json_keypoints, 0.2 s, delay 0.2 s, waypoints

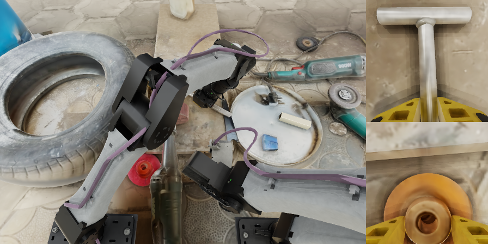R 157 -85 26, 42 0 -91, 0 -100 -1, 42. L 400 -43 64, 29 32 -90, 84 -54 8, 16. Camera 2 -1 625, 48 2 -88, 2 -100 -1
{"right": {"points": [106.4, -85.8, 134.9, 157.4, -54.1, 26.4, 157.2, -116.4, 26.0]}, "left": {"points": [365.3, -81.3, 171.8, 415.2, -52.9, 64.9, 385.4, -33.4, 62.1]}}

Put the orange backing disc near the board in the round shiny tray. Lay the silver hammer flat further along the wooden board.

{"right": {"points": [91.3, -87.3, 175.5, 154.8, -64.1, 73.1, 153.8, -115.5, 73.7]}, "left": {"points": [363.0, -79.9, 219.1, 406.8, -47.7, 111.7, 389.1, -36.1, 110.0]}}
